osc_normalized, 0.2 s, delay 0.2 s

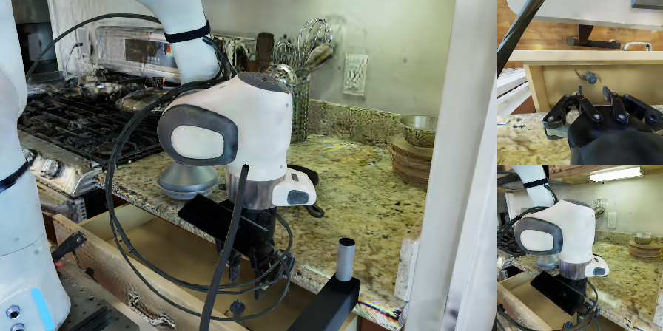R 275 -209 -33, 0 9 -100, -4 100 9, 52. Camera -149 -602 415, 68 62 -38, 67 -74 0

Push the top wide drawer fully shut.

[-0.209, -0.077, 0.004, 0.080, 0.006, 0.001, 0.49]
